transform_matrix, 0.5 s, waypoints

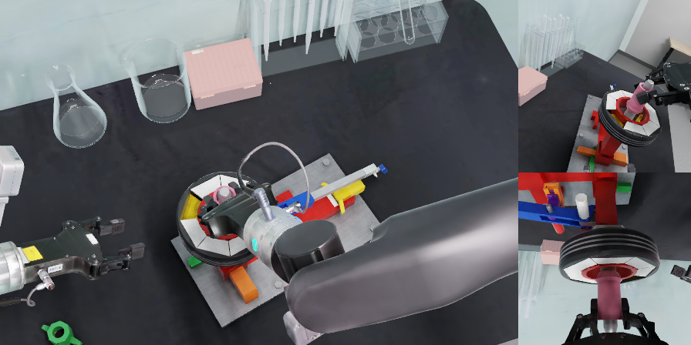R 467 43 242, 66 23 -71, -31 95 3, 28. L 464 178 190, 21 -87 -45, -85 -39 35, 46. Camera 93 86 1089, 42 -10 -90, -23 -97 0
right matrix: -0.681 -0.308 0.664 0.467 -0.201 0.951 0.235 0.043 -0.704 0.027 -0.710 0.242; gripper: 0.028
left matrix: 0.474 -0.855 0.211 0.464 -0.313 -0.387 -0.867 0.178 0.823 0.346 -0.451 0.190; gripper: 0.046

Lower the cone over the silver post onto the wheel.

right matrix: -0.682 -0.309 0.662 0.466 -0.202 0.951 0.236 0.043 -0.703 0.027 -0.711 0.225; gripper: 0.000
left matrix: 0.473 -0.855 0.211 0.464 -0.314 -0.388 -0.867 0.178 0.823 0.344 -0.452 0.190; gripper: 0.045
